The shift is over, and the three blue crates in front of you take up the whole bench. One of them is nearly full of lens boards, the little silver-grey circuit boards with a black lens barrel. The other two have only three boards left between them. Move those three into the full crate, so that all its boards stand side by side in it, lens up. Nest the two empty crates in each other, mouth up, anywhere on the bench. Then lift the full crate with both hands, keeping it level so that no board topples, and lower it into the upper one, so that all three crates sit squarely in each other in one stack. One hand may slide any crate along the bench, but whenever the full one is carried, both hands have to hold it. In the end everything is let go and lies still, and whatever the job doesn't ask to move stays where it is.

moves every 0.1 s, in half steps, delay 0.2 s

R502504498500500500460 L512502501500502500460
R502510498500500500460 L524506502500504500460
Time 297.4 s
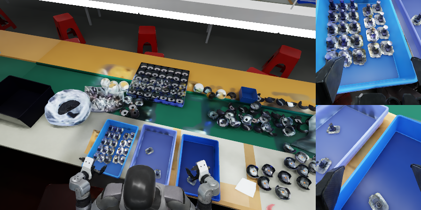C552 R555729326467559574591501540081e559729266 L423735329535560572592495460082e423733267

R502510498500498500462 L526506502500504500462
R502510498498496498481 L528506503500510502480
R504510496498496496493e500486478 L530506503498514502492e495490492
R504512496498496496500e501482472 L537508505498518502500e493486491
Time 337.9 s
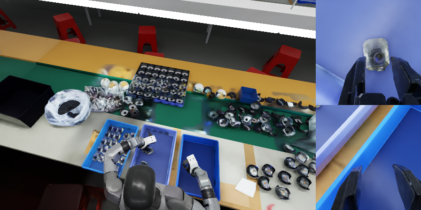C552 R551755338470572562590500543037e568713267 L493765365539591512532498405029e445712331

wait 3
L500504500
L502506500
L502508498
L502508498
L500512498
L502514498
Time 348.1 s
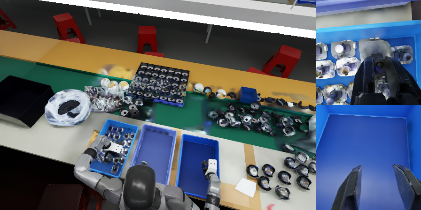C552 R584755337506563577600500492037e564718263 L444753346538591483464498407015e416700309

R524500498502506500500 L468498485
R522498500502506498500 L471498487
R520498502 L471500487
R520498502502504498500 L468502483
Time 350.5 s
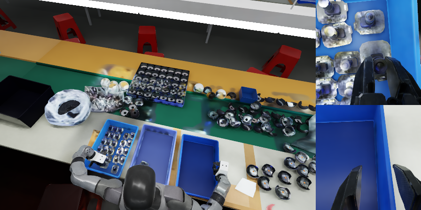C552 R601756336515561578598500480037e566719268 L422762334540590483464499407015e413704303

R508500499 L489514493e503502510
R506500499 L489514493
R506500501 L489514491
R504500502 L492510497
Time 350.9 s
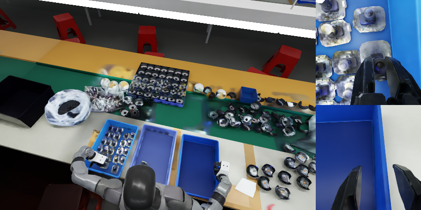C552 R603756336515561578598500480037e566719269 L422764334539591483463499407015e413704304

R504502502 L491510495
R504502502 L491510495
R504502502 L491510495
L489510495
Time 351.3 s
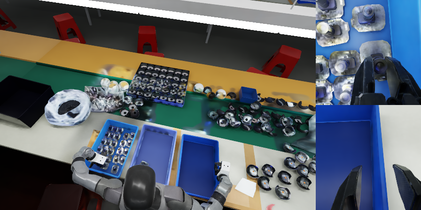C552 R604756336515561578598501480037e566719270 L422766334539590483464499407015e414705305

R502502502 L489512495
R502502502 L489512493
R504502502 L491512495
R504502502 L491510493
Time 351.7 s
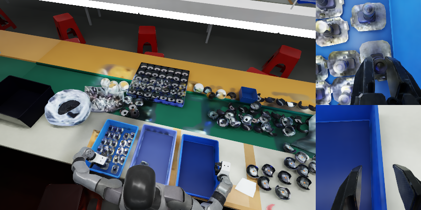C552 R604756336515561578598501480037e566719270 L422767334540590483464499407015e414706305

R504502502 L491512493
L489510493
L489508493
L489504493
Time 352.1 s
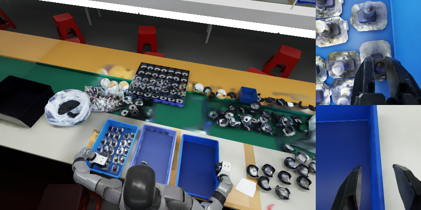C552 R605757336515561578598501480037e566719271 L422768334540590484464499407015e414707306

L489504493
L489504493
L489504493
L493502495
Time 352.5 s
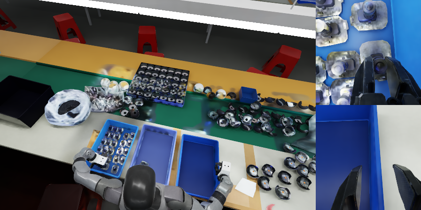C552 R605757336515561578598500481037e566719271 L422769334540590484464499407015e414708306

hold
hold
hold
hold
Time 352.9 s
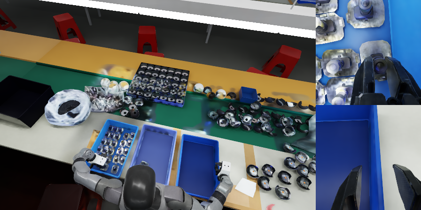C552 R605757336515561578598500481037e566719271 L421769333539590483464498407015e414708306

R502502500
R502506502 L498502500500502500490
R502508502
R500508502 L498502500
R500510500 L500504500
R500510500 L500504500
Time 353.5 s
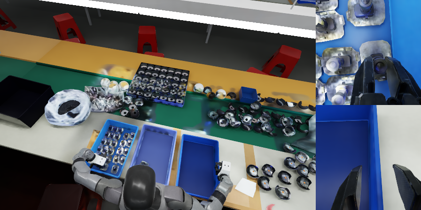C552 R605757337515561578598500481037e567720272 L420769333539591484465498407015e414708306

R500512500 L500504500500504500490
R500512502 L500504500
R500510500
R500510498
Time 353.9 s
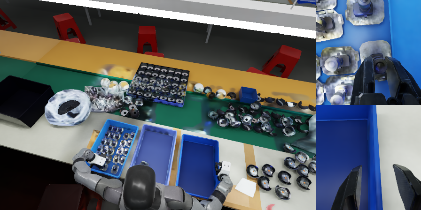C552 R606758337516561578598499481037e566720273 L420770333539591483464498407015e415709306

R498512498 L500504500
R498512500 L502504500
R498512500 L500504500
R498512498 L500504500
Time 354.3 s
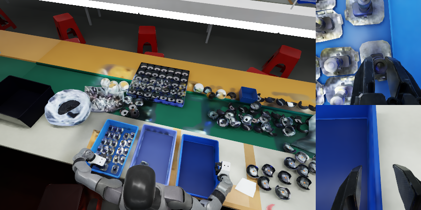C552 R606760337516561578598499481037e566721273 L420770333539591483463498407015e415709306

R498510498
R498510500
R498510500 L500504500
R496512498 L500504500
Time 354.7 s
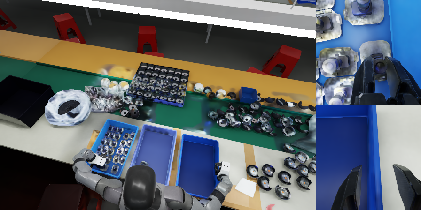C552 R606761337516561578598499481037e566721274 L420771333539591483463498407015e415710307

R496512498 L498504500
R496512500 L498504500
R498512500
R498512498 L500502500
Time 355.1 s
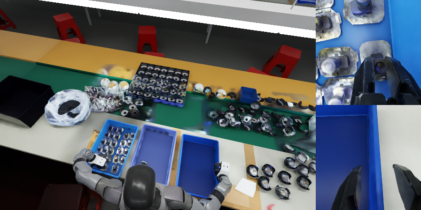C552 R606762337516561578598499481037e566722274 L420772333538591483463498407015e415711307

R498512498 L502504500
R496512498 L502504500
R496512500 L502504500
R496512500 L500504500
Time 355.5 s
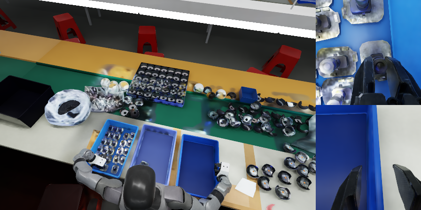C552 R606763337516561578598499481037e566722275 L420772333538591482463498407015e415711307

R498512500 L500504500
R498508498
R496506498
R496504500
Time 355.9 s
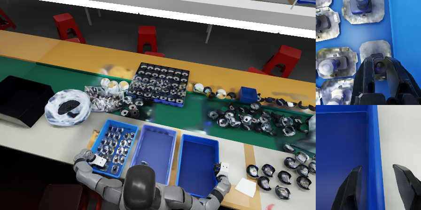C552 R606765338516561578598499481037e565723276 L420773333539591482463498407015e416711307

R496504500
R496504500
R498504500
hold
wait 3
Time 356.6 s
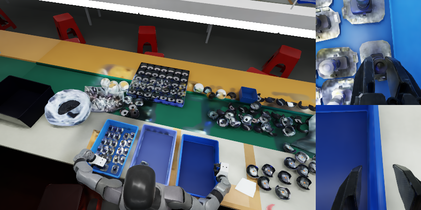C552 R606765338515561578598500481037e565723276 L420773333539591483463498407015e416712307

R498502498500500500463
R498502498500500500463
R498502498500500500476
R500502498498500500490
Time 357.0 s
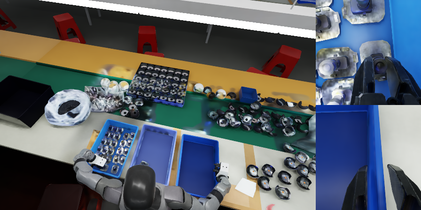C552 R606765338515561578598499481018e565723276 L420773333539591483463498407015e416712307

R500502498498500500490
R500502498498500500489
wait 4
L500502500500502500516
L500500500500502500516
L500500500500500500513
hold
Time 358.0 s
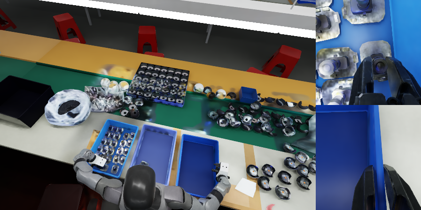C552 R606765338515561578598499481011e565723276 L420773333539591482462498407023e416712307

hold
hold
hold
R500496500 L498488500
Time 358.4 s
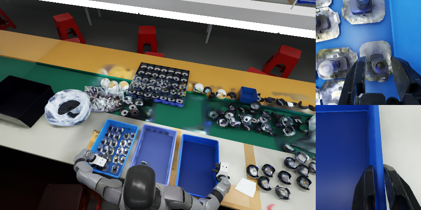C552 R606765338515561578598499481011e565723276 L420773333539591482462498407030e416711307

R500490500500500502490 L500476500
R500486502 L502466502
R500484504 L504476502
R501480506 L508478501
R501476508506500501490 L513474505500500496500
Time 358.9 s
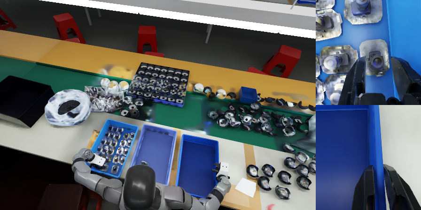C552 R605765337515563576598499481011e566723275 L419769333538591483463498407030e414708306

R503472508508502503490 L514466505
R505474510508502501490 L513478505
R503460514511500505490 L522474504500500496500
R503446516513500507490 L535468507499502494500
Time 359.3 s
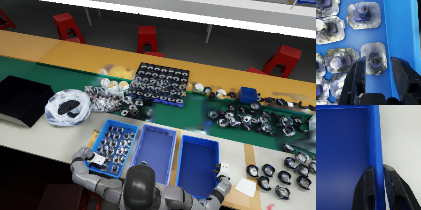C552 R605765335514565575598501481011e566722274 L420765332538591482463497407030e414705304

R504438518513500511490 L541468508499502492500
R502440518513500511490 L541478506499500492500
R502440518513500509490 L541482508499500492500
R498442520515498511490 L537482509501500492500
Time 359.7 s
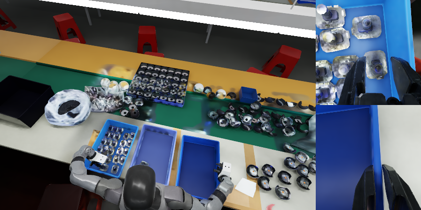C552 R606761335512566574598506480011e567719274 L425760333540590480462497407030e413701303

R496440522517496508490 L537486511501500492500
R498438520517498508490 L537486511501500492500
R498438518515498509490 L541486512501500490500
R498436522515498509490 L541486512501500490500
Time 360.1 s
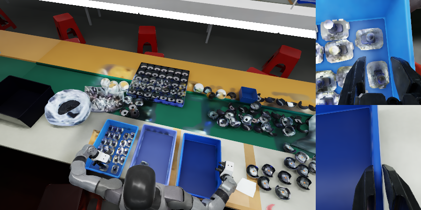C552 R606755335509566575597511479011e568716274 L430758333543588479462496407030e413699302

R496446522515496507490 L531490511501500492500
R498456518514498503490 L533492511503500494500
R498462518514498501490 L537492511503500494500
R498460518514498499490 L543492512503502492500
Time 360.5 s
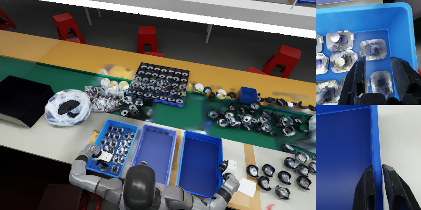C552 R606750335506565576597515479011e569713274 L434757333546586478463496407030e413699302

R498460520514498499490 L539492512501502494500
R500462520512498499490 L535494511501502494500
R498464520512496501490 L539492510
R500468520514496499490 L541494510
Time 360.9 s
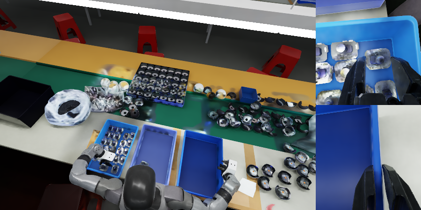C552 R606749335506565576596516479011e569713273 L440757334548585477463496407030e413699303

R498472518514498501490 L545492512
R498472520514498499490 L543494510
R498472518512498501490 L541494510
R498476516510498499490 L541496510504502500500
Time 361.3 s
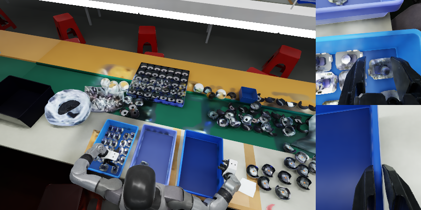C552 R606748335506565576596516479011e570712274 L445757334549584477463496407030e413699304

R499484510508498499490 L541494510506502501500
R501492506 L543494510506502503500
R500496502 L543494510506502503500
L541494510506502503500
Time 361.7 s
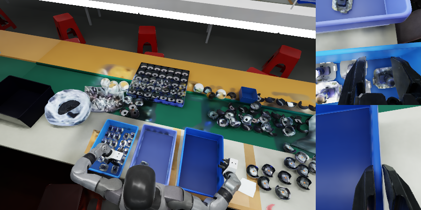C552 R606745337506561579597516480011e570712274 L451757335548585478464496407030e414699305

L541494508507502505500
L541494508507502507500
L543494508509504509500
L541494510509502509500
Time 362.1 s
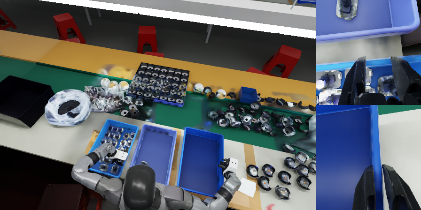C552 R606744338505560580597516481011e570712274 L456757335544587479464496407030e415698307

L539494508509502509500
L539494508509502509500
L541494508509504511500
L541494510509504511500
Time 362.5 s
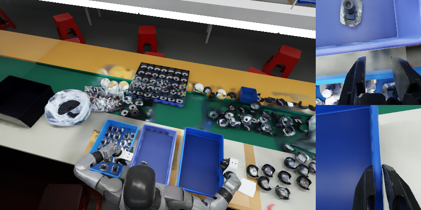C552 R606744337505560579597516481011e570712274 L462757336538590481464496407030e417698311

L539494510509502513500
L535494509509502511500
L535496509509502509500
L537496507509502509500
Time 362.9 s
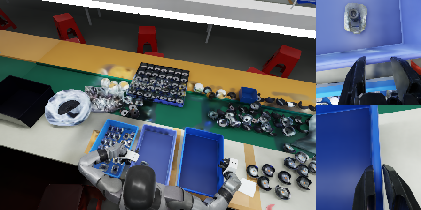C552 R606744337505560579597517481011e570712274 L468757337530594484464496407030e420699316

L541496508509502509500
L541496508509502511500e538514537
L535496507509502509500e533514529
L533494511509502507500
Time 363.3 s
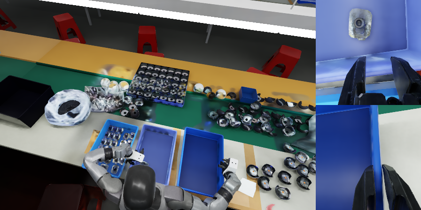C552 R606744337505561579597517481011e570712274 L473758337523596486464496407030e425700321

L529496511509502505500
L533496511508502503500
L531496513508500501500
L529496511508500501500
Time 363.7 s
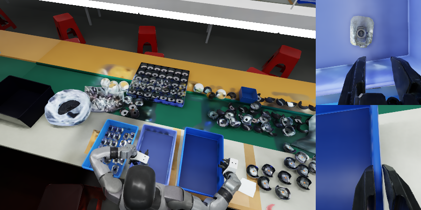C552 R606744337505561579597517481011e570712274 L477759337517598487463495407030e430702326

L525494510506500499500
L523494510506502499500
L523496510506502497500
L523498510506502497500
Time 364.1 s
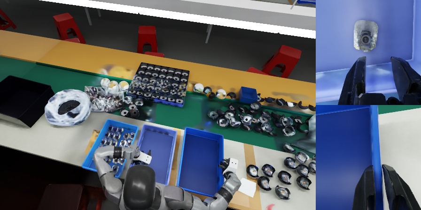C552 R606744337505561579597517481011e570712274 L480760337514598489464495407030e434703328

L521500508506502497500
L521500506
L518500504
L516498504
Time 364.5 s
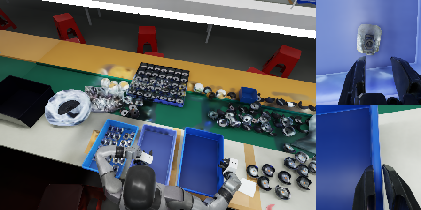C552 R606744337505561579597517481011e570712274 L482761338514599490464496407030e436704329

L514500505
L514502505
L513502505
L514502505504504498500
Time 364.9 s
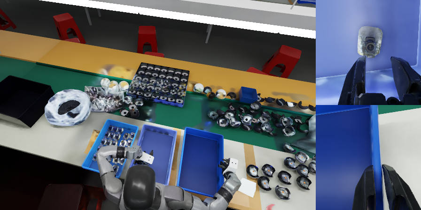C552 R606744337505561579597517481011e570712274 L483762338514599490465496407030e437705330

L514500505504504498500
L514502505506504497500
L513502505506502497500
L513502505504502498500
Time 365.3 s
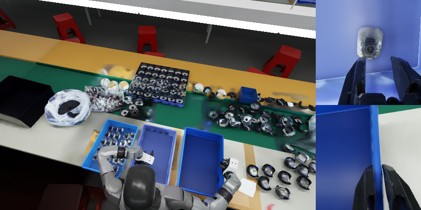C552 R606744337505561579597517481011e570712274 L483764338513599490464495407030e438705330

L513502505
L513502507504504496500
L514498505504504496500
L514496505506504495500
